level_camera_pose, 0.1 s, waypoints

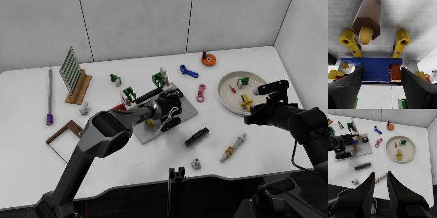R 263 742 514, -22 71 67, 95 1 30, 21. L -48 985 693, -35 77 53, -83 0 -55, 64. Camera 1039, 0 82 57, 100 0 0
R566685378478571567595501530021 L488746423465577553417500445064

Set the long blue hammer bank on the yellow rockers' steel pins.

R566685378478572566595501530022 L486746423465577553416500445026
